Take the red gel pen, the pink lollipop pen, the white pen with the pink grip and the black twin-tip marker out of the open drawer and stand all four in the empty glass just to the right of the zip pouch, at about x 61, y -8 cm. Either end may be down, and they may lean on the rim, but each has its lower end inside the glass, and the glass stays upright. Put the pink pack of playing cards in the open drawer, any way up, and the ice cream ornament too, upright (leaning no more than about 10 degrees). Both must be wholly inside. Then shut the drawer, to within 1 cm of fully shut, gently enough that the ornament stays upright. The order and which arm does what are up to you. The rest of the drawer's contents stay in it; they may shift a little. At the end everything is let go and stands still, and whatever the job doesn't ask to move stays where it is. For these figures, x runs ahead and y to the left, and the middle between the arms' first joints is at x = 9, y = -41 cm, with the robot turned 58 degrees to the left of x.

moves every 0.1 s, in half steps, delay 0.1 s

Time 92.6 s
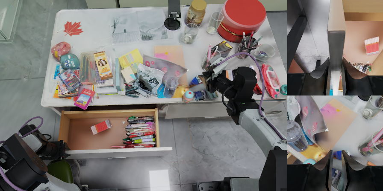C567 R558686356446536576577483562017 L413745287500600503498497600017

R464504439485490474500 L502500488
R464506437484490472500 L502500488
R449500429484486468500 L502500488
R465490447491488475500 L502500488
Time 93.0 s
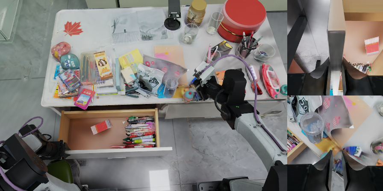C567 R549689347445548568569481569017 L413745287500600503498497600017

R470482452493490473500 L502500488
R467484447492490471500 L502500488
R452482437490486468500 L502500488
R444484432488482466500 L502500488
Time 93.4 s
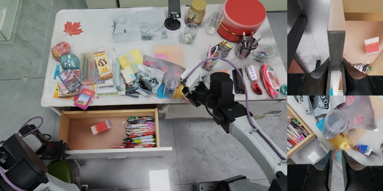C567 R541690339445558560561478576017 L413745287500600503498497600017

R452490435489484464500 L502500488
R459496440488486466500 L502500488
R461508440487484464500 L502500488
R461522442483484461500 L502500488
